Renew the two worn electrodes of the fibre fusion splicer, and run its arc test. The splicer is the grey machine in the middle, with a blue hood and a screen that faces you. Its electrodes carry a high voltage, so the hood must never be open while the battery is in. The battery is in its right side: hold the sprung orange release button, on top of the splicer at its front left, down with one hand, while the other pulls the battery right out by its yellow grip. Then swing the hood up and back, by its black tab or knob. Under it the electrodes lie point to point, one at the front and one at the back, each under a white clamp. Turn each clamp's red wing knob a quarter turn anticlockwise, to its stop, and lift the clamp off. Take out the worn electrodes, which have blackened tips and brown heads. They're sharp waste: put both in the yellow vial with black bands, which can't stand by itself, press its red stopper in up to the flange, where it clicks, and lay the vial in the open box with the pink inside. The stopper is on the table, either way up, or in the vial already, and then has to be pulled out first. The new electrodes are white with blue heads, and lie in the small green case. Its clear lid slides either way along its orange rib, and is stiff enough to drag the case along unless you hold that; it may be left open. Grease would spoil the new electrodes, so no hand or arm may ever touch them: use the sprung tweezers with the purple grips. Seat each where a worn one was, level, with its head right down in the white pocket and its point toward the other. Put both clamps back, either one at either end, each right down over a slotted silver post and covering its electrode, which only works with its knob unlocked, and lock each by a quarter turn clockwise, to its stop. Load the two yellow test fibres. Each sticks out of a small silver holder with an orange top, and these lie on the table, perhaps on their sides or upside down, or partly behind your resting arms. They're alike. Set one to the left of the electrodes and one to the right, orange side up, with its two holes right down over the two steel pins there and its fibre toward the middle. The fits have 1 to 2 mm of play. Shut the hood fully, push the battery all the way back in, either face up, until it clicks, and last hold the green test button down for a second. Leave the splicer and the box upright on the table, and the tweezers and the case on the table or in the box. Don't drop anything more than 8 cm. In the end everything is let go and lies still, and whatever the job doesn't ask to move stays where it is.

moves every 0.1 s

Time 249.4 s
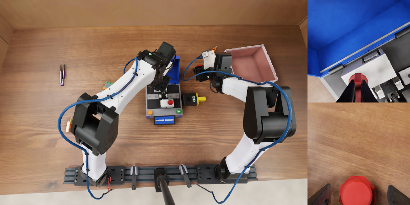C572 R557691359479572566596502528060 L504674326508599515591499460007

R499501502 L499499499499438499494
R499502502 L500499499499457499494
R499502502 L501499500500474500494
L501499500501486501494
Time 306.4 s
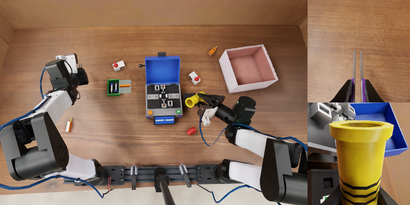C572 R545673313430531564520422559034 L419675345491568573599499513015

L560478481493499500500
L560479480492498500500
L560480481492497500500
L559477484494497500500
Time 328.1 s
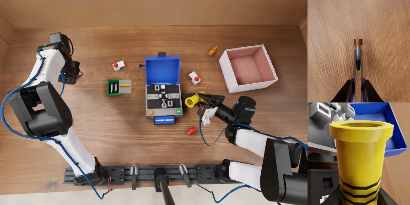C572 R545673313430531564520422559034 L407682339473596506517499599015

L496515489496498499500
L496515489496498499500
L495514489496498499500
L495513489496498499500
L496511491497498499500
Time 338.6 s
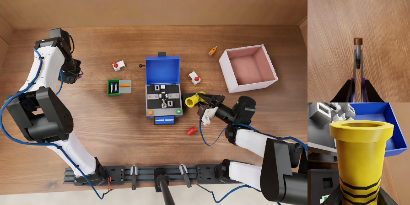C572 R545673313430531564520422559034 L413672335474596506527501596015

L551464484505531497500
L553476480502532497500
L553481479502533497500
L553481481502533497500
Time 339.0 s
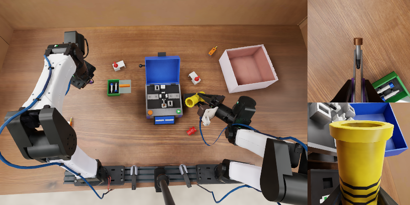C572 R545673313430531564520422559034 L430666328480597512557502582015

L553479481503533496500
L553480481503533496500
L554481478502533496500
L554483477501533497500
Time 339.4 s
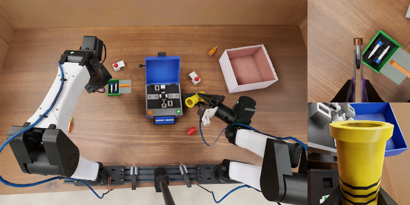C572 R545673313430531564520422559034 L447662322487598517582501557015

L553483476500532497500
L552484476500532497500
L552484476500532496500
L552484475500532496500
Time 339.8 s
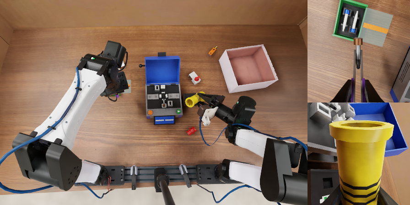C572 R545673313430531564520422559034 L465660315494598516597502525015

L552484475500532496500
L553482477501531496500
L553480479502531496500
L554476482503531495500
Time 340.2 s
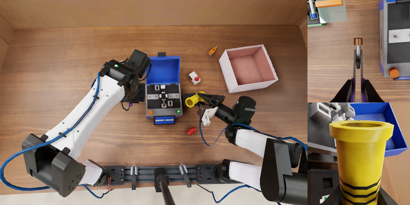C572 R545673313430531564520422559034 L481658306498599513599503490015

L554477483502531495500
L555480482501531496500
L555484482500532497500
L555485481499532497500
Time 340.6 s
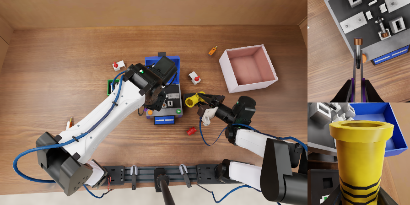C572 R545673313430531564520422559034 L498654299502599512590503456015

L556485483499532497500
L556486483499532497500
L550489487500528496500
L543490491500524496500
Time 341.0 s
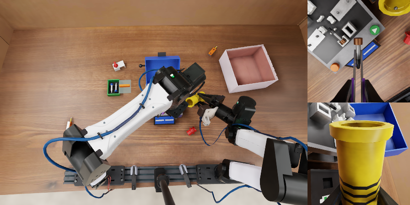C572 R545673313430531564520422559034 L515653295504599509571503430015

L536493497500518496500
L533497502500514496500
L523497502499508496500
L513494500499504496500
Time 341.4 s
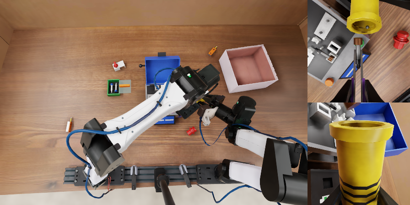C572 R545673313430531564520422559034 L523655295505600507561503421015

L507490499500502495500
L506488499500501495500
L505489498500501495500
L505489499500501495500
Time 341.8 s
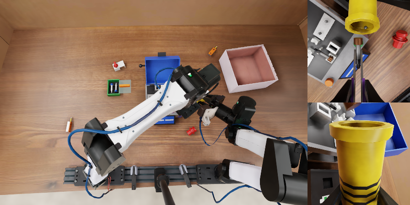C572 R545673313430531564520422559034 L523654295505600507560502420015

L504491499500500496500
L503491500501500496500
L502493500501500497500
L501494500
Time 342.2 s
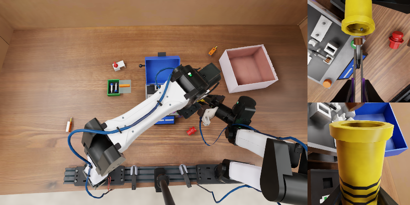C572 R545673313430531564520422559034 L524654295507600506559500420015

L500495500
L500494501
L500495501
L499498500
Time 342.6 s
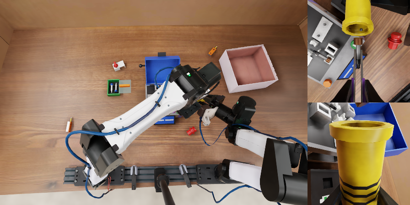C572 R545673313430531564520422559034 L524652295509599507559500420015

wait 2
L499502500
L499502500
L499502500
L499502500
L499502500
L499502500
L499502500
L499502500
L499502500
L502505503
L505509506500501501500
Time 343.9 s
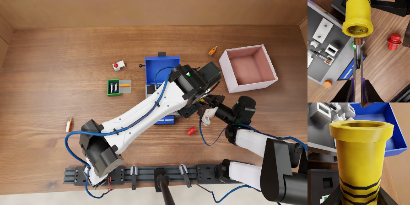C572 R545673313430531564520422559034 L525652295510599507559500420015

L507510507
L508512507
L507511507
L507509506
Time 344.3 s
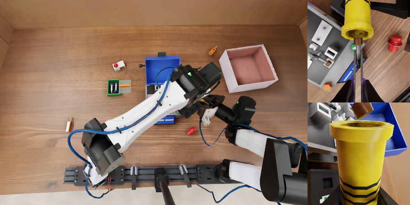C572 R545673313430531564520422559034 L525653295509599507559500419015

L506506506
L505505505
L505505505
L505505505
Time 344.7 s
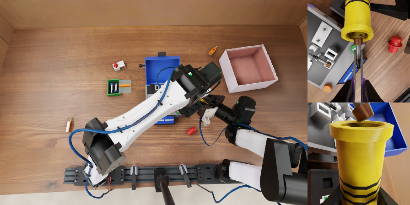C572 R545673313430531564520422559034 L526654296509599507559500419015

L504505504
L502503503
hold
hold
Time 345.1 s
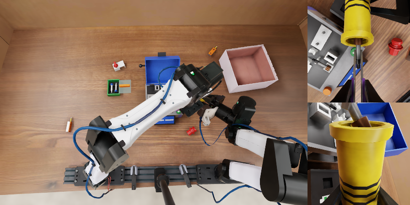C572 R545673313430531564520422559034 L527655297509599507559500419015

hold
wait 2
L503501502
L505502506
L507503507
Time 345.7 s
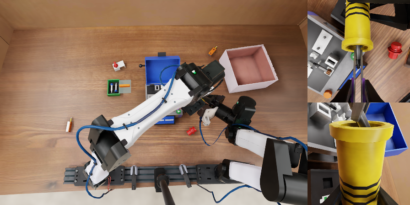C572 R545673313430531564520422559034 L529654298510599508558500419015

L507505506
L506504505
L505504504
L502502501
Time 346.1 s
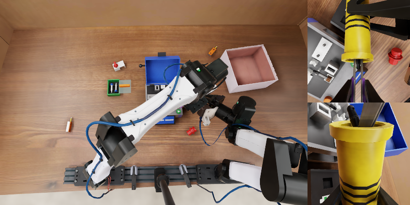C572 R545673313430531564520422559034 L532656300510599507558500419015

hold
L498500499
L498500499
L498500498
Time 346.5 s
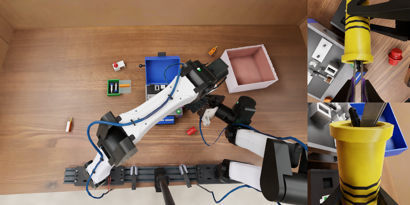C572 R545673313430531564520422559034 L532656300509599507558500419015

L498501499
hold
hold
L499501499499500500504
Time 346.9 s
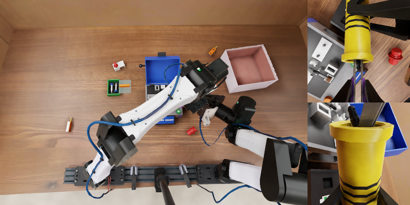C572 R545673313430531564520422559034 L532656300509599507558500419015

hold
hold
hold
hold
